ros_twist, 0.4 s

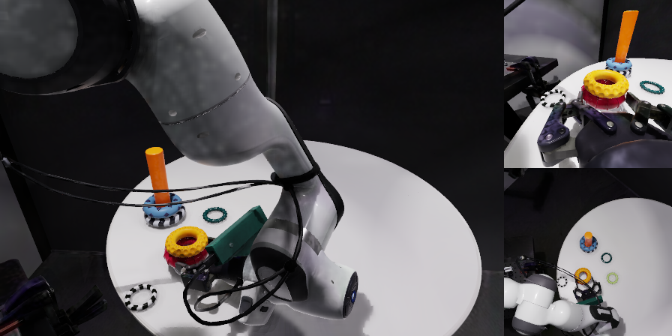R 460 -9 40, -19 95 -27, 98 20 0, 88. Camera 184 -485 537, 60 64 -48, 72 -69 -1

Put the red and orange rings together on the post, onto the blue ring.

twist: {linear: {x: 0.001, y: -0.001, z: 0.001}, angular: {x: 0.00, y: 0.00, z: 0.00}}
gripper: {position: 0.080}
